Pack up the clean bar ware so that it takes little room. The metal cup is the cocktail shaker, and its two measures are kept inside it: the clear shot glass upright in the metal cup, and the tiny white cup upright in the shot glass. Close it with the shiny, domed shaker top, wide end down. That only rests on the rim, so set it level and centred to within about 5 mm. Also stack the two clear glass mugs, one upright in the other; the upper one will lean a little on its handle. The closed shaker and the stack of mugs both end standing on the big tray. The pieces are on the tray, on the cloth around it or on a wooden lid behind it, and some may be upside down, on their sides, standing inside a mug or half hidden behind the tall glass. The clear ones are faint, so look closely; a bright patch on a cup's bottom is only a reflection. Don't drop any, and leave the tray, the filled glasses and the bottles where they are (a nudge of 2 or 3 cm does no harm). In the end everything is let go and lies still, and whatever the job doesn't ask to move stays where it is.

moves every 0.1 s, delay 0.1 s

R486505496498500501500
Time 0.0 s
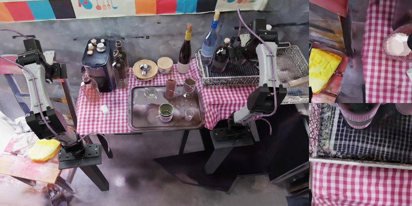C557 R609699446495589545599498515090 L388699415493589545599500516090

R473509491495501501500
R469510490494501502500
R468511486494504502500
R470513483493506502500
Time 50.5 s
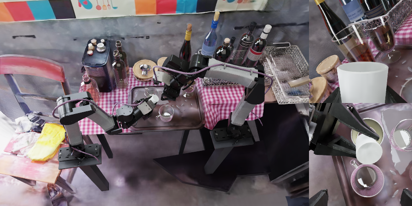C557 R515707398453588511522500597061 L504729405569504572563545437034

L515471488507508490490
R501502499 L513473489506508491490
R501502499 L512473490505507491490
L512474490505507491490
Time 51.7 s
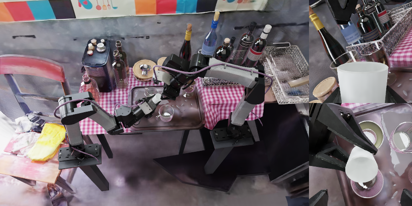C557 R515706398453587511521499598061 L508721402575492566562544435034

L499502501
L499502501
L499503501
L500502501
L499502501
L499502501
L500502501
L500502501
L500502500
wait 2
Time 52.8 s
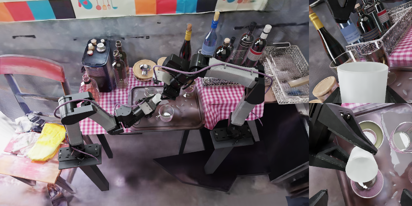C557 R515706398453587511521499598062 L508722402575493566562544435034

hold
R494506501501501501500
R488512502
R488512502
R486513503
R487511504501501503500
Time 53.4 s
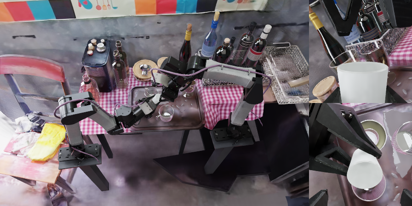C557 R513709398454588510521499598062 L508722402575493566562544435034

R488510504501501504500
R490507503501501503500
R491506503
R492505503
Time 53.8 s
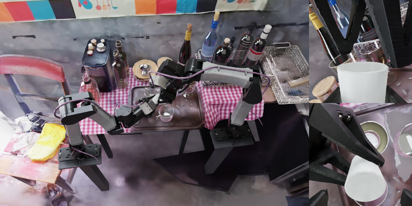C557 R511714398453588510521499598062 L508722401575493566562544435034

R493507503500501501500
R494508502
R494509502
R495507502
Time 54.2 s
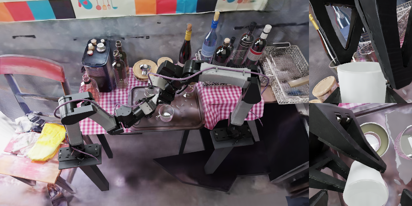C557 R510716399453588510521499598062 L508722401575493566562544435034

R495504502
R495501502
R496500502
R497500502
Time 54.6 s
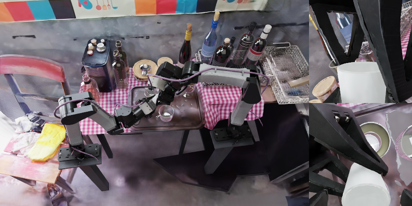C557 R510717399453588510521499598062 L508722401575493566562544435034

R497500502
R497501502
R498501501
hold
hold
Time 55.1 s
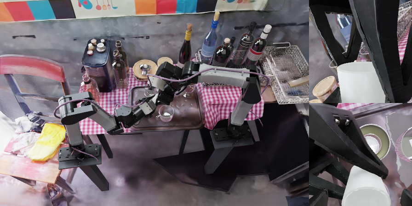C557 R509717399452587511521499598062 L508722402575493566562544435034

hold
hold
hold
hold
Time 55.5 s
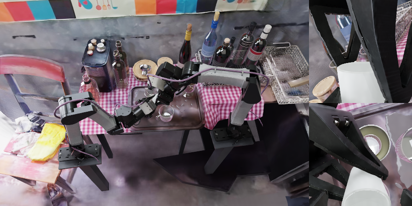C557 R509717399452587511521500598062 L508722402575493566562544435034

R500500501500500499460
R500500501500500499460
R500500501500500499460
R500499499500500499464
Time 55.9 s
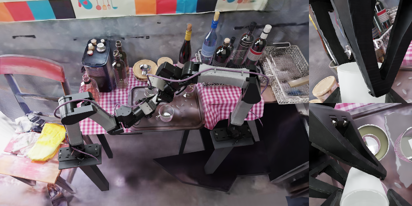C557 R509718399452587511522499598037 L508722401575493566562544435034

R500499499500500499464
R500499499500500499464
hold
hold
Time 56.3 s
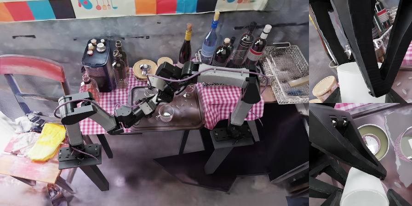C557 R509718399453588511522499598037 L508722402575493566562544435034

hold
hold
hold
L500500500500500500518
L500500500500500500518
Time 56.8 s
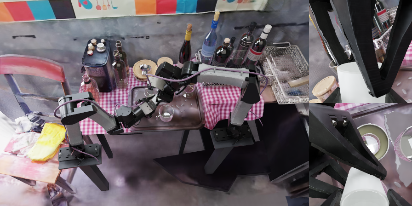C557 R509718399453588511522499598037 L508722401575493566562544435034

L500500501500500500516
R499497501
R499497502
R499497502
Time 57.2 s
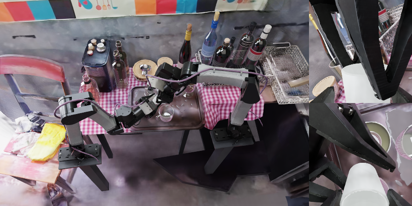C557 R509718399454588511522499598037 L508722401575493566562544435050

R499497502
R499497502
R498496503499500499490 L492500493
R498496503499500496490 L484501485
R490510506497501489490 L475503482498500501500
R487528509495501481490 L469500482497499501500
R491531509495501482490 L476498488497499501500
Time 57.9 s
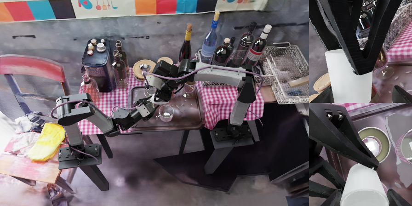C557 R505717399457590510521500598037 L504723398574494567562545435050

R501525506497501487490 L482501495494499503500
R511511501498500492490 L486507502490499505500
R510501498499500496490 L483511506487498507500
R507499499 L481514508485497509500
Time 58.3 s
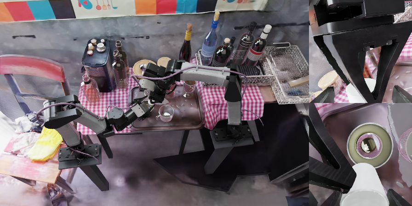C557 R503724401468595508523500597037 L499719396574495567562542434050

R506499499 L480518510484496510500
R505499500 L480520509484497510500
R504499500 L481518509483497510500
R503499500 L481515508483497509500
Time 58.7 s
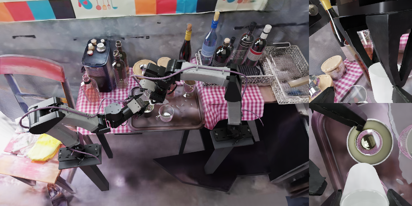C557 R504724401470595507523500597037 L493720400571508570563538432050

R502499500 L481512506483497509500
L479513505483497509500
L477515504482497509500
L476515504482497509500
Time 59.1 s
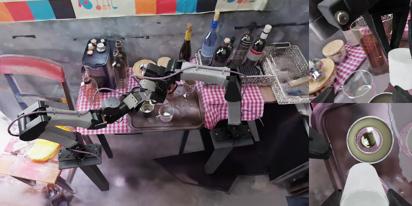C557 R504724401471595507523500597037 L487719402567521571564532431050

R494509504498500495490 L475514502481497509500
R487520508497501488490 L474512500481497509500
R482528510496501484490 L471512500480496509500
R485538508495501481490 L469513500480495510500
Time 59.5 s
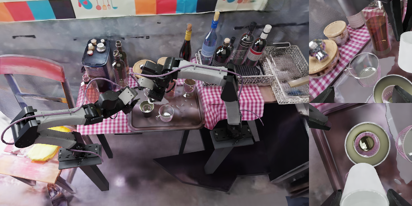C557 R500723403472596507524500597037 L480720405562535570566526429050

R496539504494500480490 L465515499479494511500
R499532503495500481490 L463515497478494511500
R504522500496500486490 L460515495477493511500
R508517498497500489490 L459514493477492511500
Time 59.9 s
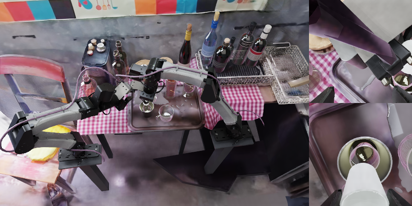C557 R494732406485599504525500597037 L471720407553551567569520430050

R512514496497500491490 L457514489476491511500
R509512497498500493490 L455513486475491510500
R505511498499500495490 L456512483475491509500
R504511498499500495490 L460511481477491508500
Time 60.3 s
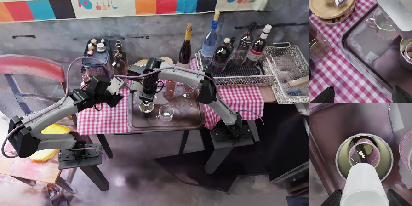C557 R495733406490599503525500597037 L461721408543566562574514434050

R503511498499500496490 L466511479479493507500
R502510499499500496490 L477511481484496505500
R501505499 L480510483485496504500
R501502499 L483508484487496504500
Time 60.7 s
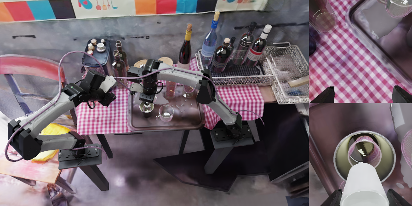C557 R496735405493600502525500597037 L450721405534578553579508439050

L483504486488495503500
R499498500 L485503487490496502500
R499498500 L485503487490496502500
R499498500 L486504488491496502500
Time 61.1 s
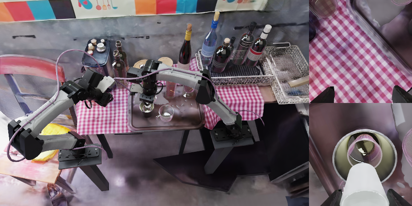C557 R496736405494600502525500597037 L447722403530583547580505441050

L487503488491496502500
L488503489492496501500
L490502490493497501500
L493502491494498501500
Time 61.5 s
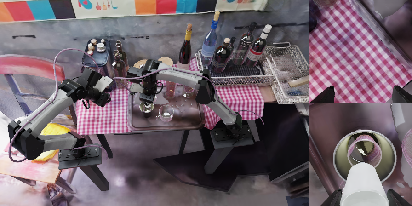C557 R496735405494600502525500597037 L444722401528585544582503443050

L495502492495498500500
L496502493496498500500
L496502493496498500500
L496502493496498500500
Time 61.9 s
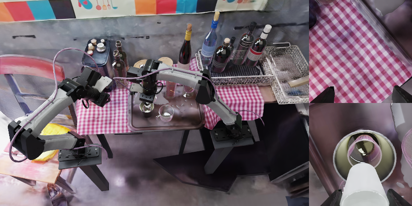C557 R496735405494600502525500597037 L444722401527586543582502443050

L496502494497499500500
L497501496
L499500498
hold
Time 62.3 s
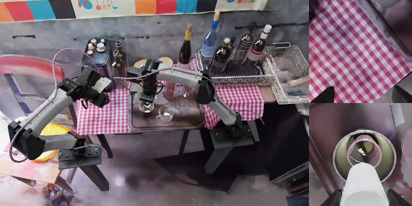C557 R496735405494600502525500597037 L443723399526588540583501444050

hold
hold
hold
hold
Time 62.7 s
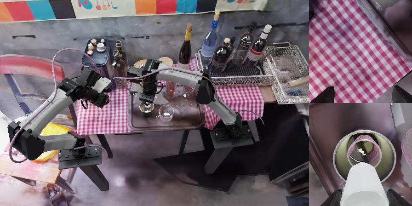C557 R496735405494600502525500597037 L442723399526588540583500444050

hold
R498506502500500498490
R496511503501500497490
R496521503501499494490
R499528502501499492490
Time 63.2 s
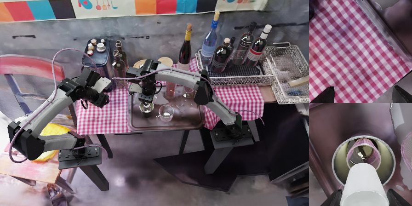C557 R494737406495600502525499597037 L442722399526588540583500444050

R501521501501499494490
R498517501501500496490
R495512500
R492514499501499500490
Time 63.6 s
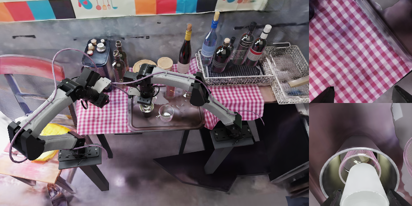C557 R494744407501600503525497597037 L442722399526588540583500444050

R495512498
R496511498
R499513497
R500512498
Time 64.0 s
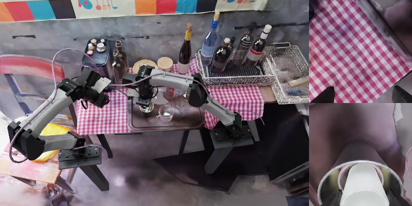C557 R493746407501600504524496597037 L442722399526588540583500444050

R501508498500500500490
R500502498500500501490
R501501497
R502501497500500500490
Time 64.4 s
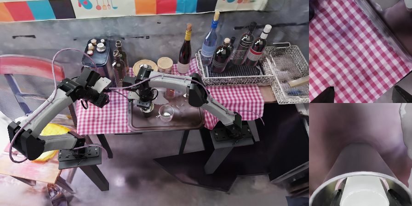C557 R494751407504600503524496597037 L442722399527588540583500444050

R501498498
R501498498
R501498498
R501498498
R501498498
R501498498
R501498498
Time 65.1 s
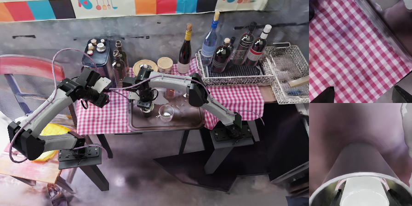C557 R494752407504600503524496597037 L443722399527588540583500444050

R501498498
R501498498
R501499498
R501499498
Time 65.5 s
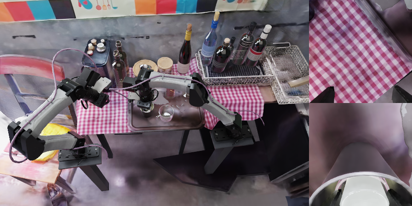C557 R494752407504600503524496597037 L443722399527588540583500444050

R501499498
R501499498
R501499499
hold
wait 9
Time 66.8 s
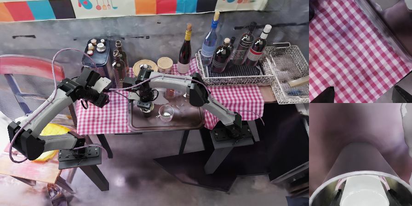C557 R494752407504600503524496597037 L443722399527588540583500444050

hold
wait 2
R499499500500500501514
R499499500500500501507
R499499500500500501506
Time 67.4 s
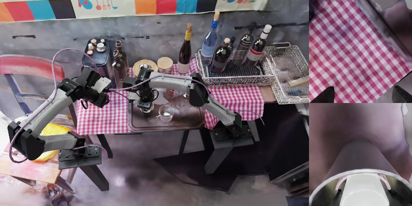C557 R494752407504600503524496597042 L443722399527588540583500444050

R498499500
R498499501
R498499501
R498499501
R498499501
R498500501
R498491501
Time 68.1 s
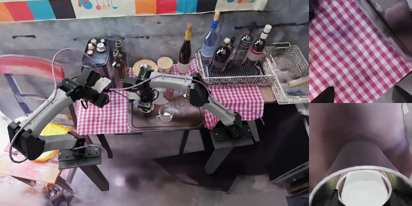C557 R495751407504600503524496597044 L443722399527588540583500444050

R498481501501500502500
R502474511501499505500
R507474522501499506500
R513480533501498506500
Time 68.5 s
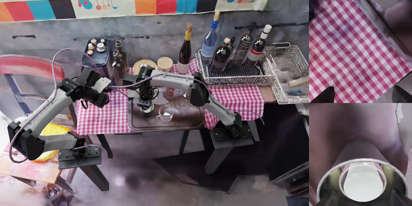C557 R494746407500600504524496597044 L443722399527588540583500444050

R512486542502498506500
R509494542502497505500
R503499528501496503500
R502502520500495502540
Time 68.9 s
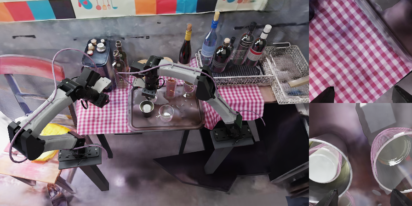C557 R499741420495600506526496597044 L443722399527588540583500444050

R502502516500495502540
R502501516500496503528
R503501516500497503507
R503499517500498503500
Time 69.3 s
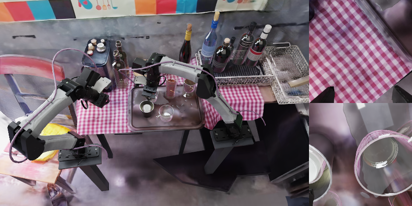C557 R500741423494600505522496597086 L443722399527588540583500444050

R501498514500498503500
R500499511500497502500
R500499509500497502500
R501499510500498502500
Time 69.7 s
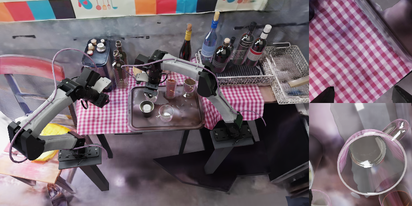C557 R501741428492600506522496598089 L443722399527588540583500444050

R501499510
R500499508
R499499504
R498500502
